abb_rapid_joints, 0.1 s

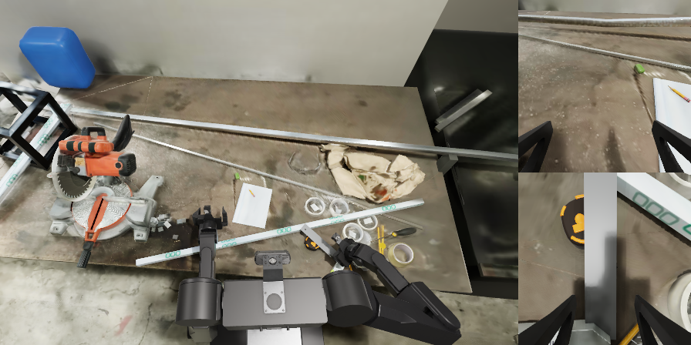R joints 20 59 12 -111 -40 21 40, 262 -298 58, 37 38 -85, 74 -67 2, 58. L joints -3 -6 1 104 6 1 -32, 447 239 106, 93 2 -37, 2 -100 0, 99. Camera -134 36 1385, 52 -1 -86, -3 -100 -1
T_ROB_R: MoveAbsJ [19.9,58.7,11.7,-111.2,-40.4,21.1,39.6], vmax, fine, tool0;
T_ROB_R: g_MoveTo 58.2;
T_ROB_L: MoveAbsJ [-3.3,-5.8,1.0,104.1,5.7,1.0,-32.3], vmax, fine, tool0;
T_ROB_L: g_MoveTo 99.4;

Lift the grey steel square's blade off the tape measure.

T_ROB_R: MoveAbsJ [17.8,56.1,14.4,-108.9,-38.7,21.8,39.7], vmax, fine, tool0;
T_ROB_R: g_MoveTo 59.1;
